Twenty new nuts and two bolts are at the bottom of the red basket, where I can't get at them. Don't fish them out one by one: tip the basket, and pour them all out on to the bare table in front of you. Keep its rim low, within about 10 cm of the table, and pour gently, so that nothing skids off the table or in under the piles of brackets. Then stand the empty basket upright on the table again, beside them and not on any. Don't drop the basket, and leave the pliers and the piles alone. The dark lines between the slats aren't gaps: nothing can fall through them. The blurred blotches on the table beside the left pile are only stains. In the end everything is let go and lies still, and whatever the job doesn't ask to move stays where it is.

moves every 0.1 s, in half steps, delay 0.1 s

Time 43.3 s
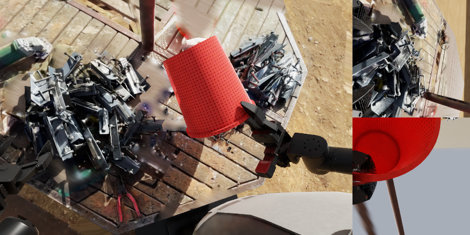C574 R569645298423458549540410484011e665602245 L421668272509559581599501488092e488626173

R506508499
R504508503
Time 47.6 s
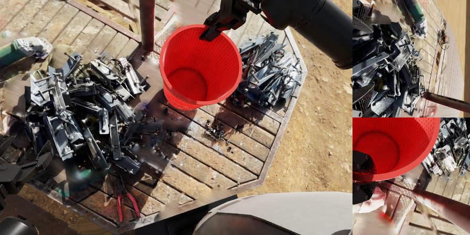C574 R542654357462592503511501599011e620587295 L421668272509559581599501488092e488626173

R501528508488504498490
R497512506494502499490
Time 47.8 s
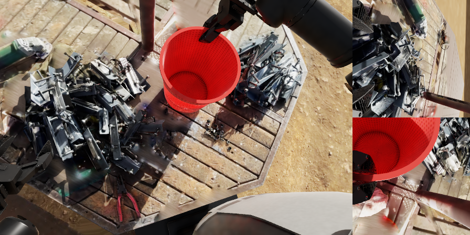C574 R543657357462593501512504599011e618587295 L421668272509559581599501488092e488626173

R497510504
R498510502
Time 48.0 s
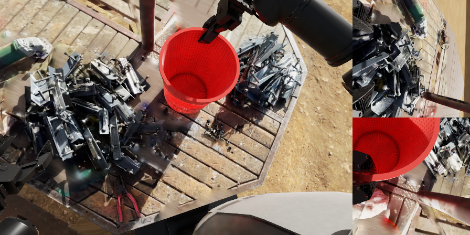C574 R543659358463593500513506599011e616587296 L421668272509559581599501488092e488626173

R498514500
R498516498
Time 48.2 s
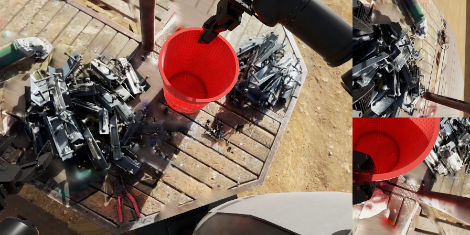C574 R543660358463593500513506599011e616587295 L421668272509559581599501488092e488626173

R498516500
R498514500
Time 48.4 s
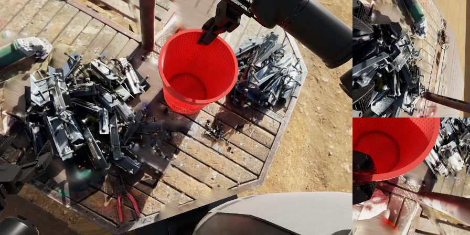C574 R543662358463593500513506599011e616588295 L421668272509559581599501488092e488626173

R498512500
R498506500
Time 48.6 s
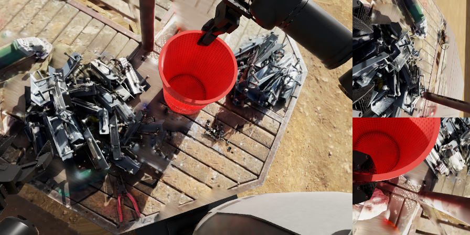C574 R542662358463593500513506599011e615588295 L421668272509559581599501488092e488626173

R500506498
R500504498
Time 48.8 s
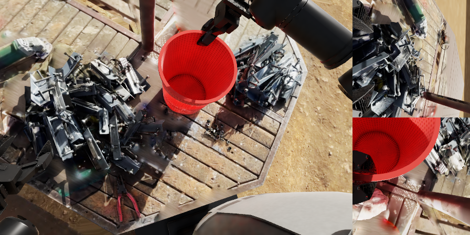C574 R542662358462593500513506599011e615589295 L421668272509559581599501488092e488626173

R500504498
R500504498
R500504498
R500504498
R500504498
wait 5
R500504498500500500535
R500504498500500500535
R498500498500500500529
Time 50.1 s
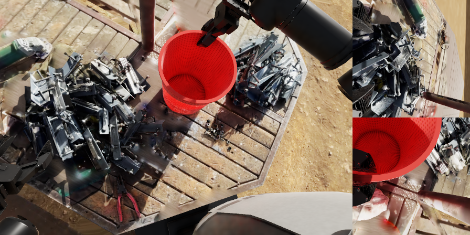C574 R543664358463593499513506599034e615589295 L421668272509559581599501488092e488626173

R498494502500500500512
R497494504
